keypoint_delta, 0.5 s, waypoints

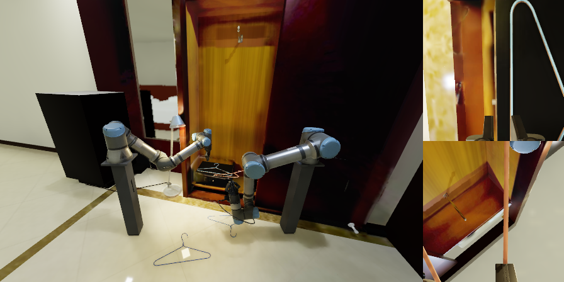R 156 668 973, -21 -88 43, -90 0 -43, 3. L -24 741 1411, 0 100 1, 25 -1 97, 18. Camera 1168, 1 35 93, 100 -2 0

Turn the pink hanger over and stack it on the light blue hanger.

R500500500495500499503500503 L562453357552493430526488455
